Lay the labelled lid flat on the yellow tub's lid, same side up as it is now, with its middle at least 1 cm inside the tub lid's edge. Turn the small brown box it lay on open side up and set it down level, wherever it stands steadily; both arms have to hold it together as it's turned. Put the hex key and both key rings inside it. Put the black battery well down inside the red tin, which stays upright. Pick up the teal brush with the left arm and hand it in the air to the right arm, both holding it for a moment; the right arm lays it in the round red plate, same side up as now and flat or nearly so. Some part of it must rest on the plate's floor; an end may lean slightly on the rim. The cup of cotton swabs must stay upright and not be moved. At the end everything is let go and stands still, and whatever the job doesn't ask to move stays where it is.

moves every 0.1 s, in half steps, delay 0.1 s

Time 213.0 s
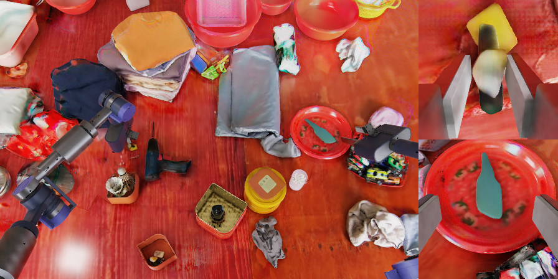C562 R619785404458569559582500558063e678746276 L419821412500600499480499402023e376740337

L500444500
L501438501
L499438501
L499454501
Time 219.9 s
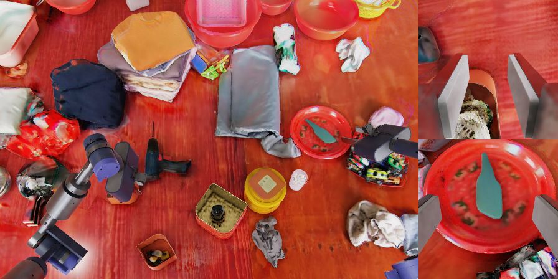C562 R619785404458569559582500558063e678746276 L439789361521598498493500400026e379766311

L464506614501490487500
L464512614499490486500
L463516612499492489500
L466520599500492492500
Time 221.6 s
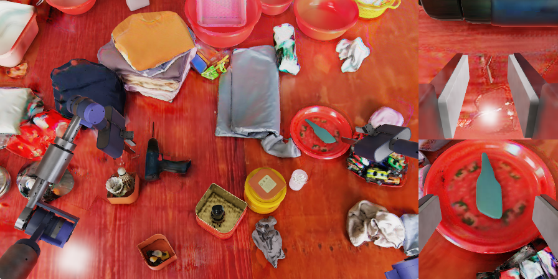C562 R619785404458569559582500558063e678746276 L428809400534594501503500400026e373758321

L503560497
L501550499
L500532500
L500520500
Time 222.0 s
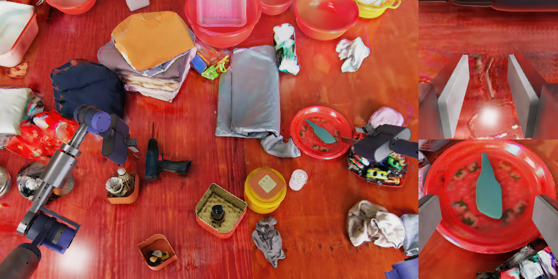C562 R619785404458569559582500558063e678746276 L429820400534594501503500400026e373760318

L500514500
L499512499
L499506499
hold
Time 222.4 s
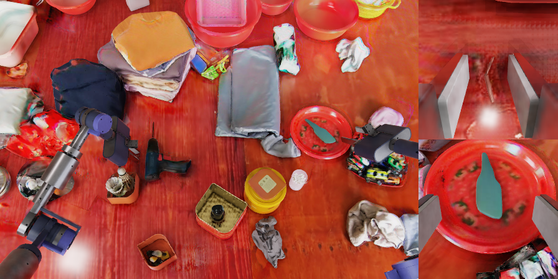C562 R619785404458569559582500558063e678746276 L429822400534594501503500400026e374761318

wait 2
L500502500500502500495
L500500500500500500495
L501500501500500500490
L500500500500500500490
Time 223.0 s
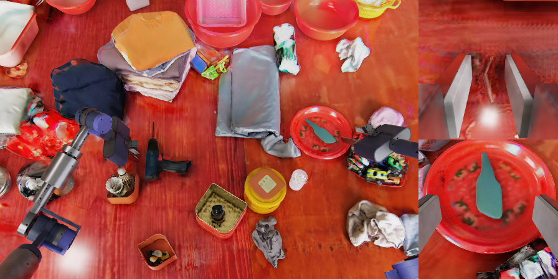C562 R619785404458569559582500558063e678746276 L429822400534594501503500400017e374761318

L500500500500500500491
L500500500500500500493
L500500500500500500495
L500500500500500500495
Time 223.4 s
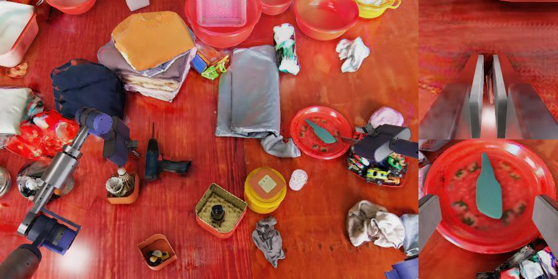C562 R619785404458569559582500558063e678746276 L429822400534594501503500400004e374761318

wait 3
L500500500500500500505
hold
L500492500
L500484500
L500462500
L500442500
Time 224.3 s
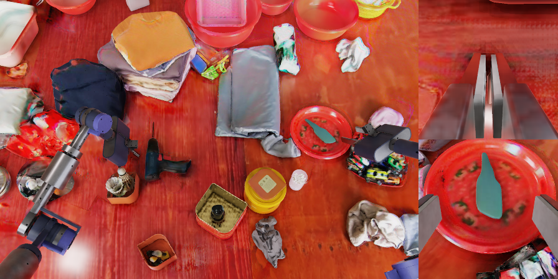C562 R619785404458569559582500558063e678746276 L429819399534594500503499400003e374760319

L500436503
L499438501
L500456500
L501472501
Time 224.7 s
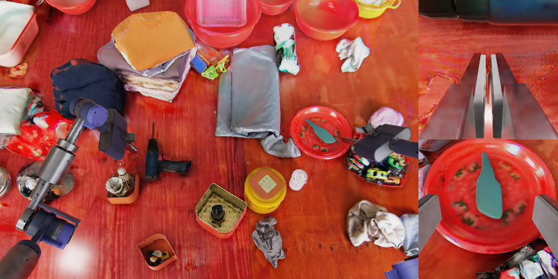C562 R619785404458569559582500558063e678746276 L429807400534594501502500400003e373758321

L501486501
L500496500
hold
hold
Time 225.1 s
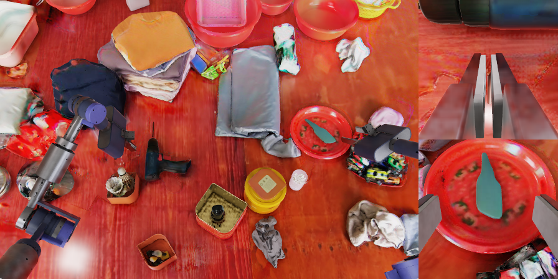C562 R619785404458569559582500558063e678746276 L429805400534594501502500400003e373757322

hold
L499488501
L499474501
L503454497
L504438493
L511444467500500503500
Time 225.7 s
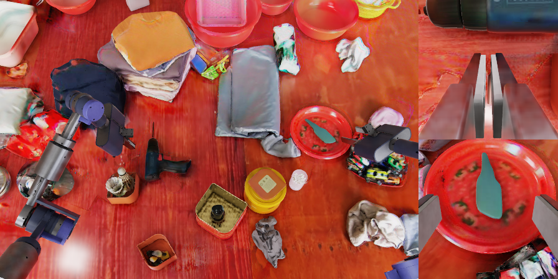C562 R619785404458569559582500558063e678746276 L429798399534594500503499400003e373756323

L517456440500500506500
L526478412499502510500
L530490395499502513500
L534494388501502511500
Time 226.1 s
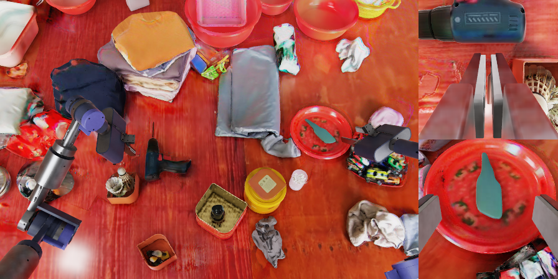C562 R619785404458569559582500558063e678746276 L433790385529596500503499400003e375759320

L533494389501500511500
L533498389499500513500
L534498388499502513500
L533500389499502510500
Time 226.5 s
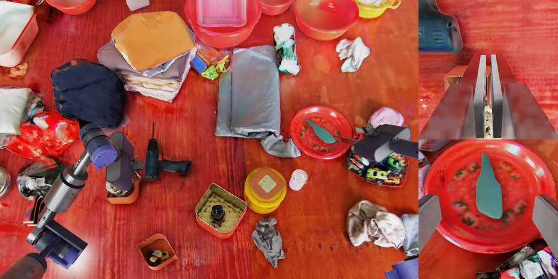C562 R619785404458569559582500558063e678746276 L440788359519598500503500400003e381767310

L533504389499502510500
L533512389499500510500
L534516388500500508500e546532434
L533522389498502509500e545530430
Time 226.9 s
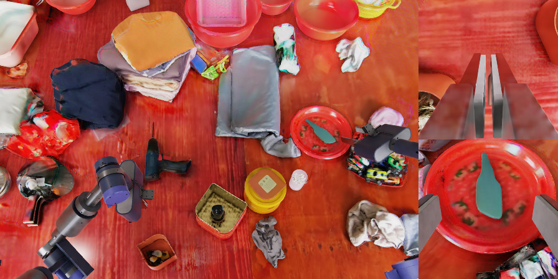C562 R619785404458569559582500558063e678746276 L447790336511599500503500400003e389773299

L533524389496502510500
L529522402495502512500
L527522411494502513500
L518516438495500509500
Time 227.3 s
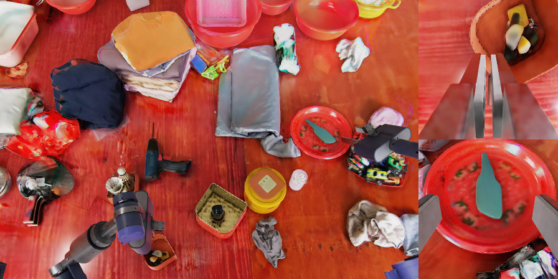C562 R619785404458569559582500558063e678746276 L453795315503600497502497400003e396777288

L511508464
L504504484e497500503
L503502494e495498509
hold
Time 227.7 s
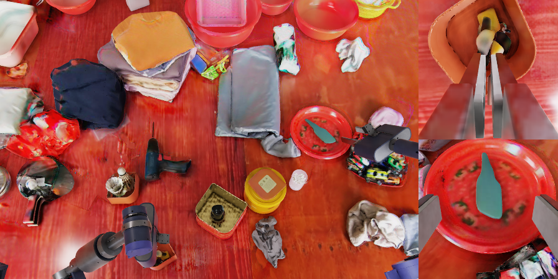C562 R619785404458569559582500558063e678746276 L455796310501600495503495400003e398777285

hold
hold
L500512500500500500490
L500524500
L499542501504500498497
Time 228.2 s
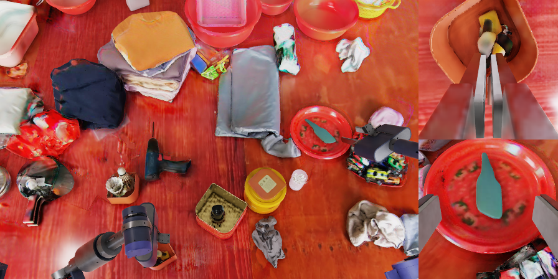C562 R619785404458569559582500558063e678746276 L455798310502600496503495400003e395778285

L500558500507500495497
L499560499504500496497
L496556499503500497497
L497544500
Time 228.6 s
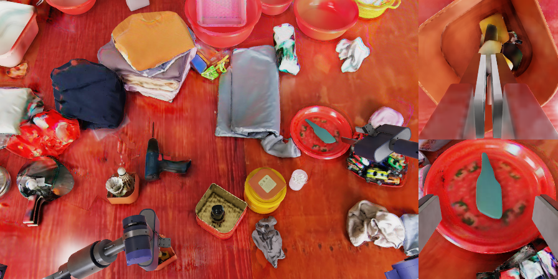C562 R619785404458569559582500558063e678746276 L455810310505600499503499400003e388779280

L499532499
L500516500500500500514e499506477
L500508500500500500510e507506477
L501502499
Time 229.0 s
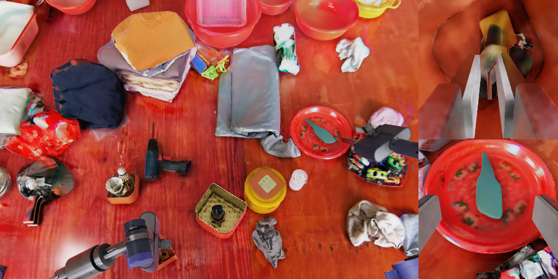C562 R619785404458569559582500558063e678746276 L455814310505600500503500400014e385780277

hold
hold
hold
L500490500
L500478500
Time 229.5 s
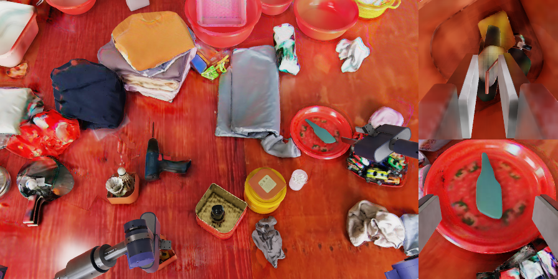C562 R619785404458569559582500558063e678746276 L455814310505600499503499400013e387780277

L500456500499500501500
L500438500497500503500
L504440501496500502511
L506450500494500500511
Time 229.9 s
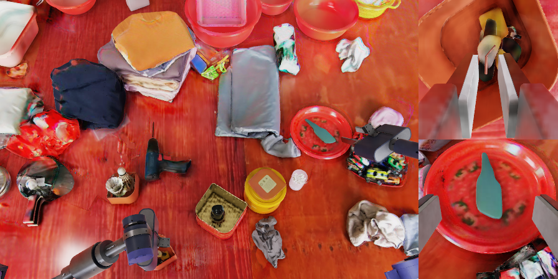C562 R619785404458569559582500558063e678746276 L455803310503600497503497400021e393779280

L508456500494502500521
L510458501496502499518
L508458500494500497523
L508458500494500497518
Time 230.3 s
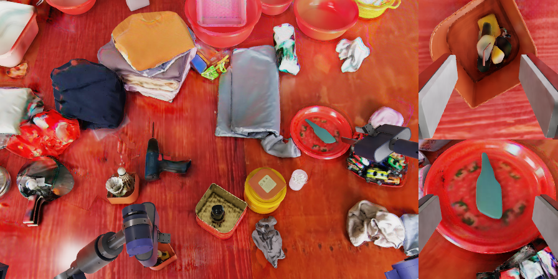C562 R619785404458569559582500558063e678746276 L456794310503600493502493400055e401777285

L507466501497500497514e514488529
L507474501497500497510e503488532
L501486501
L500496500
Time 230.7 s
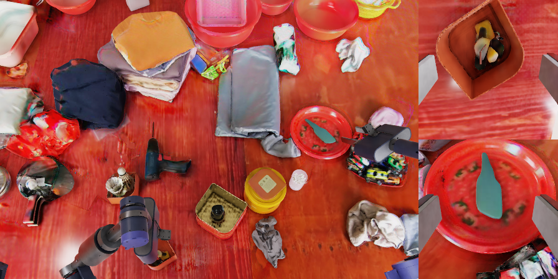C562 R619785404458569559582500558063e678746276 L457789310505599491502491400070e404775289

hold
hold
hold
hold
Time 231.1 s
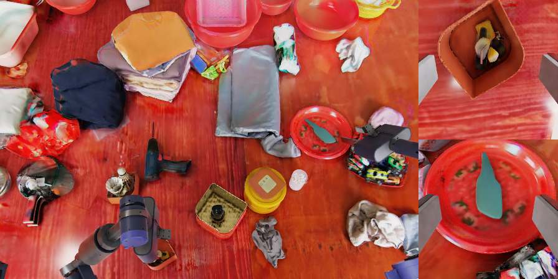C562 R619785404458569559582500558063e678746276 L457789310505599491502491400070e404775289

hold
hold
hold
hold
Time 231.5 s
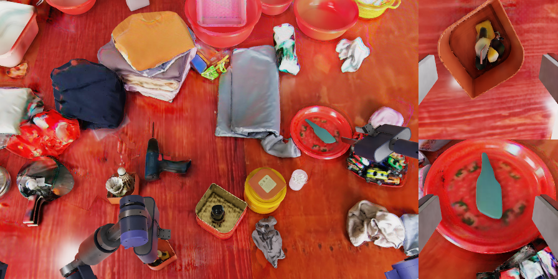C562 R619785404458569559582500558063e678746276 L457789310505599491502491400070e404775289

hold
hold
hold
hold
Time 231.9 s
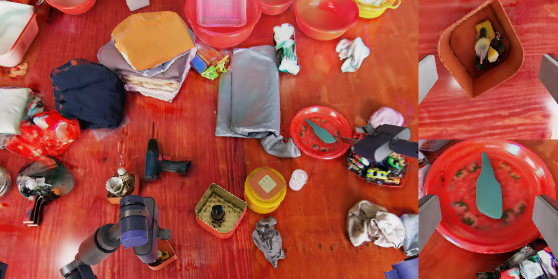C562 R619785404458569559582500558063e678746276 L457789310505599491502491400070e404775289

done
